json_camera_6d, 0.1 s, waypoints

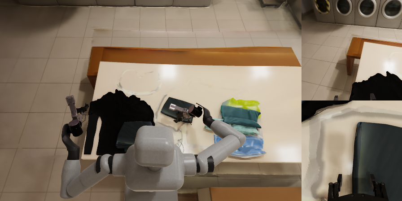R 211 136 1477, -40 23 89, 35 -86 38, 60. L -484 39 1239, -23 -47 85, 96 -23 13, 71. Camera 1406, 1 -47 -88
{"right": {"position": [0.211, 0.136, 1.477], "rotation": [-0.848, -0.463, -0.259, 0.352, -0.856, 0.379], "gripper": 0.060}, "left": {"position": [-0.484, 0.039, 1.239], "rotation": [-0.133, -0.849, -0.511, 0.964, -0.232, 0.133], "gripper": 0.071}}

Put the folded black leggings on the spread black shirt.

{"right": {"position": [0.212, 0.141, 1.482], "rotation": [-0.852, -0.458, -0.252, 0.350, -0.858, 0.376], "gripper": 0.060}, "left": {"position": [-0.484, 0.039, 1.239], "rotation": [-0.133, -0.849, -0.511, 0.963, -0.232, 0.136], "gripper": 0.071}}
